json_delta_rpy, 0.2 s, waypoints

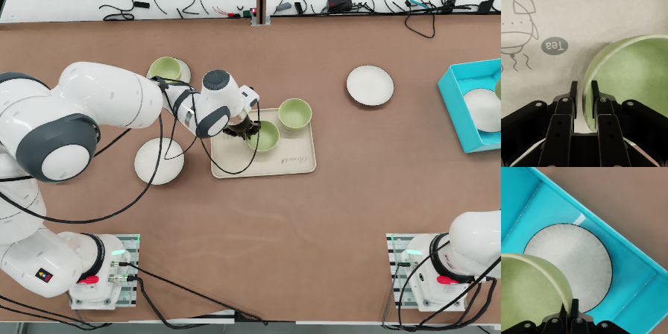R 479 -866 188, 14 13 -98, -70 -69 -19, 6. L 412 58 52, 0 -19 -98, 0 -98 19, 17. Camera -39 22 1038, 32 2 -95, 0 -100 -2

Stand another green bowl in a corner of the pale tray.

{"right": {"position": {"x": -5.0, "y": 19.8, "z": -0.9}, "grip": 0.00}, "left": {"position": {"x": -1.2, "y": 3.0, "z": 6.3}, "rotation": {"roll": 0.1, "pitch": 0.4, "yaw": -0.4}, "grip": 0.51}}
